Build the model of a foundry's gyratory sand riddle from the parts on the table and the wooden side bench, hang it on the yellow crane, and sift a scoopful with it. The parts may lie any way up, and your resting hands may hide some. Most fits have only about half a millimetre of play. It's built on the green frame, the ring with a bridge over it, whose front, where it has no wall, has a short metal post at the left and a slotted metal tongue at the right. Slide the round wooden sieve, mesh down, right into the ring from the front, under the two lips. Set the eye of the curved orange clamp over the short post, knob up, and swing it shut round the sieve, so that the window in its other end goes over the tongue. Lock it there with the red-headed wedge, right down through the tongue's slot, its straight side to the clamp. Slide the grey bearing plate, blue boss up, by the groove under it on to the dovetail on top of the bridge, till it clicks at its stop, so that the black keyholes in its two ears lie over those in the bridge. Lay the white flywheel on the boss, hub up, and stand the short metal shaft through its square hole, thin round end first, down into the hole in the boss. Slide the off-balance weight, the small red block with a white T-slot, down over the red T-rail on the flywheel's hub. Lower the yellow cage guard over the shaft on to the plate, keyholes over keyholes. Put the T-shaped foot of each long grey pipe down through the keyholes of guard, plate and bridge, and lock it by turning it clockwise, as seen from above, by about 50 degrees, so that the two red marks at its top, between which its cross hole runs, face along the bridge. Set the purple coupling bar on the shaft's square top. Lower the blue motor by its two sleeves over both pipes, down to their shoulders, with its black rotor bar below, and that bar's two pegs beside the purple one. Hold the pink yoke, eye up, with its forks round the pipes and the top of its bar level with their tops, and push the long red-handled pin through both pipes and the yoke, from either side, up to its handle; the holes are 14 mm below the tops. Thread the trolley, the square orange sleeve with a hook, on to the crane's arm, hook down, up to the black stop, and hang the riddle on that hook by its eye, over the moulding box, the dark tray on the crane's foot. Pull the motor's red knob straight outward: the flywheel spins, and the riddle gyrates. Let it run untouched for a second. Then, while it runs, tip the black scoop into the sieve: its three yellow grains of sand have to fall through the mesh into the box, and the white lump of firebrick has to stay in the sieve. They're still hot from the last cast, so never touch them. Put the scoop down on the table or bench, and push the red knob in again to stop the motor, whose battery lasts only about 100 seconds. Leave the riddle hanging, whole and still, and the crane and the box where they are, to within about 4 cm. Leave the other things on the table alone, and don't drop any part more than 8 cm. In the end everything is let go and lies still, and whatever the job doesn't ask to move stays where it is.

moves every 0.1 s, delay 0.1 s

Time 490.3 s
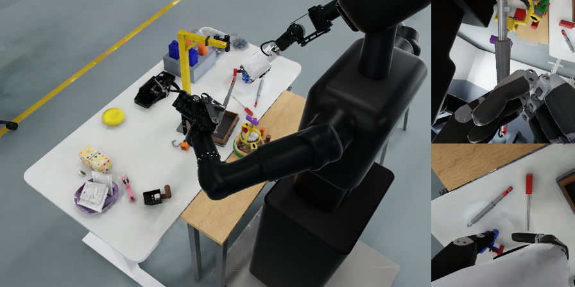C552 R544741520508595530415522453021e622653526 L512722465588528537454537581014e503687366

L518482507502498492490
L506494503e497493499
Le497493499
hold
